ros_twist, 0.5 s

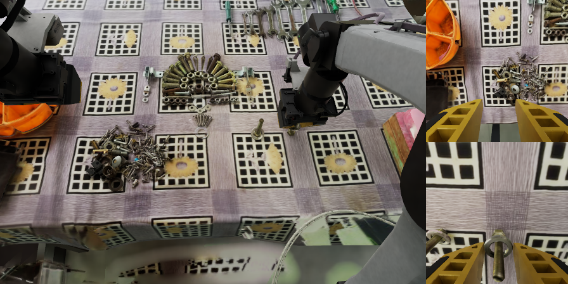R 375 -221 41, 8 -1 -100, 2 -100 1, 29. L 337 215 194, 32 0 -95, 0 -100 0, 34. Camera 59 -16 546, 47 -4 -88, -3 -100 3

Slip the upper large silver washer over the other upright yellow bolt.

right_twist: {linear: {x: -0.001, y: 0.000, z: -0.028}, angular: {x: 0.00, y: 0.05, z: 0.00}}
right_gripper: {position: 0.024}
left_twist: {linear: {x: 0.000, y: 0.000, z: 0.000}, angular: {x: 0.00, y: 0.00, z: 0.00}}
left_gripper: {position: 0.035}
